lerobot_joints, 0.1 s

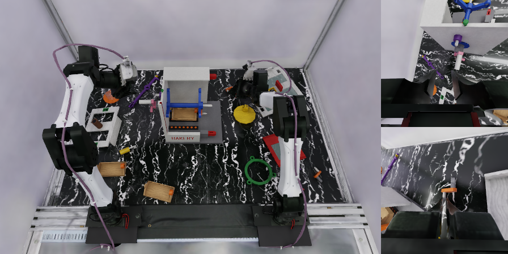R joints 3 138 91 14 -29 13, 584 -176 22, 70 52 -48, 32 -84 -45, 6. L joints 4 104 101 -59 50 78, 431 241 244, 37 -74 -56, -92 -21 -33, 40. Camera -183 11 959, 52 1 -86, 0 -100 -1
{"right_j1.pos": 3.3, "right_j2.pos": 138.5, "right_j3.pos": 91.3, "right_j4.pos": 13.7, "right_j5.pos": -28.9, "right_j6.pos": 13.1, "right_grip.pos": 7, "left_j1.pos": 4.4, "left_j2.pos": 103.9, "left_j3.pos": 101.1, "left_j4.pos": -59.1, "left_j5.pos": 50.2, "left_j6.pos": 78.5, "left_grip.pos": 46}

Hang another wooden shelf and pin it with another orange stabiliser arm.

{"right_j1.pos": 5.8, "right_j2.pos": 128.5, "right_j3.pos": 86.1, "right_j4.pos": 10.8, "right_j5.pos": -21.8, "right_j6.pos": 3.6, "right_grip.pos": 0, "left_j1.pos": 1.3, "left_j2.pos": 98.0, "left_j3.pos": 94.4, "left_j4.pos": -38.9, "left_j5.pos": 56.9, "left_j6.pos": 60.4, "left_grip.pos": 46}
